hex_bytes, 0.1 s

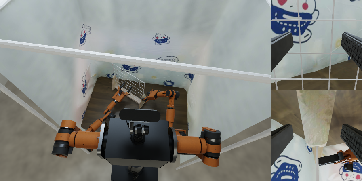R 101 1215 704, -49 79 37, -61 0 -79, 72. L -51 1189 813, 59 -18 79, 80 0 -60, 72. Camera 1390, 1 85 53, 100 -2 0

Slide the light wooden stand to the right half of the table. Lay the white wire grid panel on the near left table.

80C7F780080080D8049058097F27F38028007F67E7
